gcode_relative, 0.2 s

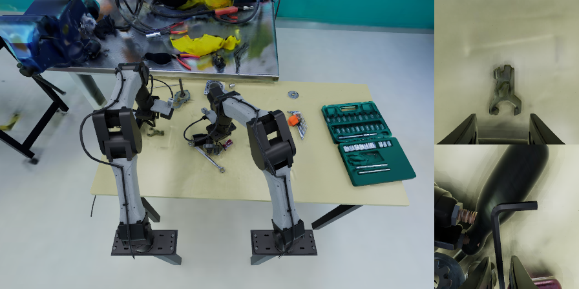R 396 -13 33, 3 17 -99, 59 -80 -12, 16. L 448 241 93, -3 -10 -99, -98 17 1, 40. Camera -119 -14 845, 51 0 -86, 0 -100 -1

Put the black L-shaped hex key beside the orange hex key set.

T1 G91 G1 X-0.5 Y-0.9 Z-1.2 A-0.1 B0.0 C-0.1 S0.0
T2 G91 G1 X1.0 Y0.3 Z1.8 A0.0 B-0.3 C0.0 S40.6
